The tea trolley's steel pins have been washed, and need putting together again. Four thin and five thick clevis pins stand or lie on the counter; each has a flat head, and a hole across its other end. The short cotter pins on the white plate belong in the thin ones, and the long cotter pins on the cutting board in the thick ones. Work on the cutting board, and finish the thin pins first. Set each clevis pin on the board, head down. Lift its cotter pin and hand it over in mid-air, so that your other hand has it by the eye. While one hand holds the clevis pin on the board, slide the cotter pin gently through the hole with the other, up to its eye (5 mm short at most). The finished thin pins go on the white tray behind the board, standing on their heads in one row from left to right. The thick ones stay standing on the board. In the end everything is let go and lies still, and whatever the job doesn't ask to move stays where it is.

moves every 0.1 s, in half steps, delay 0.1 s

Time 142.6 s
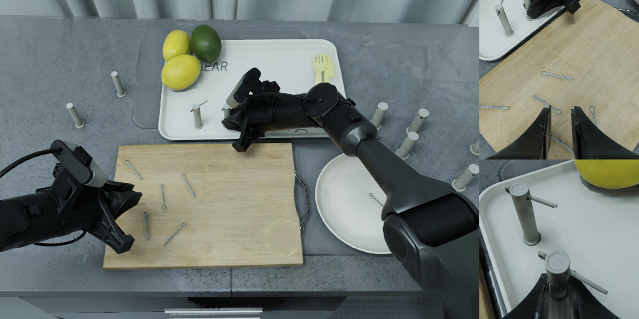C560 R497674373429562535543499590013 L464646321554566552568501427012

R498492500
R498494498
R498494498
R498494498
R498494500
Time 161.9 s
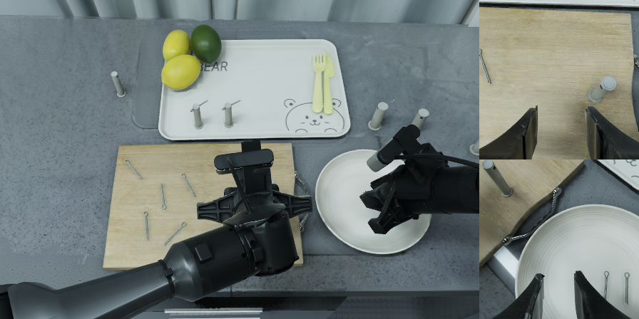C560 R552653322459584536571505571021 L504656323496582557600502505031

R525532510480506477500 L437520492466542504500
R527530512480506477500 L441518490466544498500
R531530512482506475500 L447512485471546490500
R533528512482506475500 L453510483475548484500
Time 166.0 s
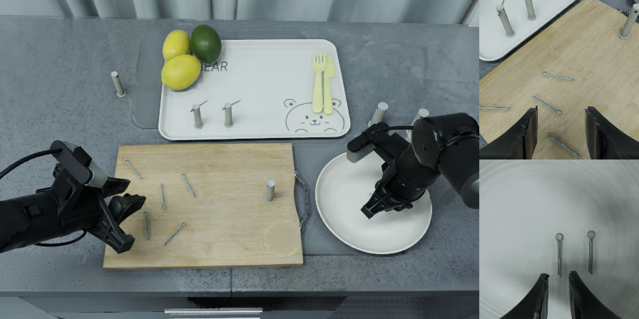C560 R565672328499600508580496560014 L464647321554566552569501427031

R495518510488500499500
R495516508490500499500
R496516504492500499500
R498514502
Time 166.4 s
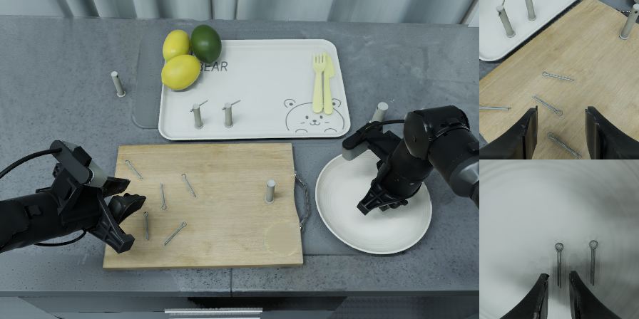C560 R564674329500600502580499560014 L464646321554566552569501427031

R500512502
R500512502
R500514502
R500516502
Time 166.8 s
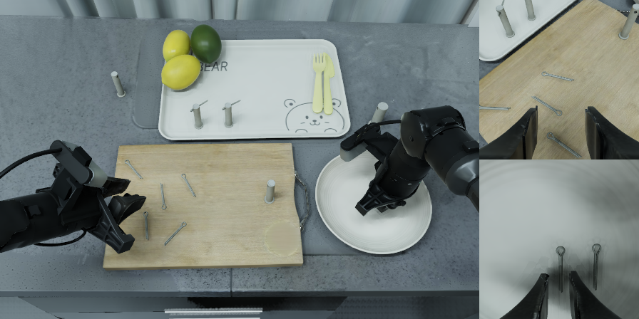C560 R564676329500600501580500560014 L464646321554566552569501427031

R500514502
R500514500
R500512500
R500510500
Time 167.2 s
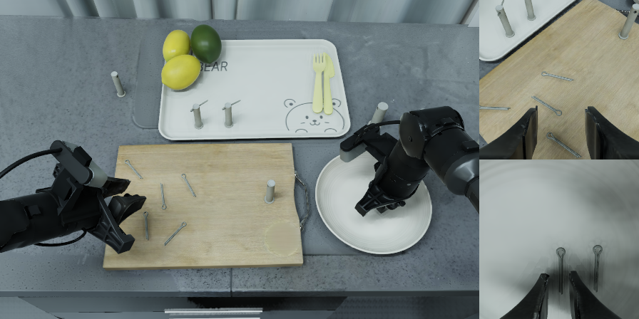C560 R564676329500600500580500560014 L464646321555566552569501427031

R502510500
R502510500
R500510500
R502506500
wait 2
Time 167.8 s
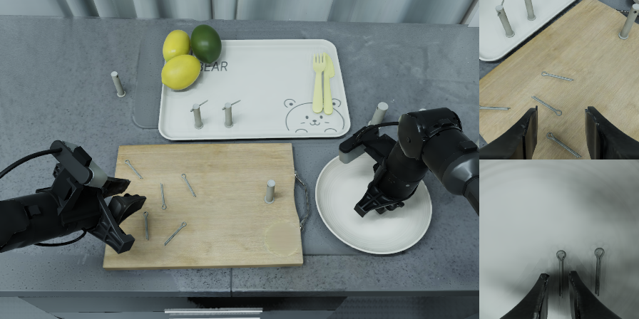C560 R564677329500600500580500560014 L464646321555566552569501427031

hold
R500502500500500500486
R500502500500500500486
hold
hold
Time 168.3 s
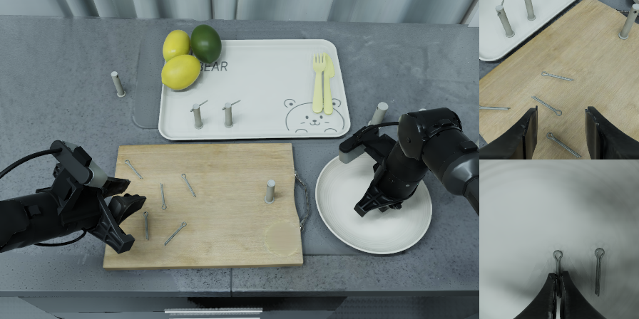C560 R564677329500600500580500560002 L464646321555566552569501427031

hold
hold
R493484509506494500499 L512494501494502494488
R485466519514488499499 L522486505485504489488
R470460526522476499499 L532486504481504483493
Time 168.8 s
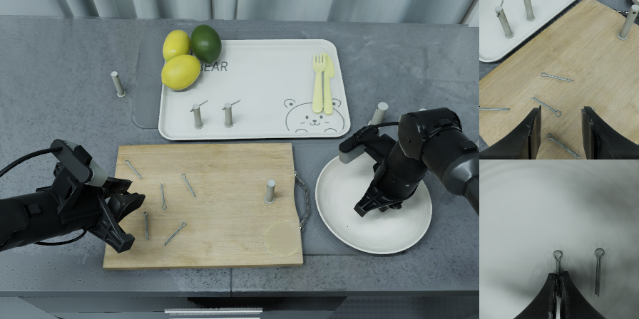C560 R564677329500600500579500561002 L464646321555566551568499427023

R456452533530464498499 L538492503477504479500
R446448534534456498499 L542496501477504479500
R444448532534454498499 L546498499475506480500
R442450526534452498499 L546498497475506480500
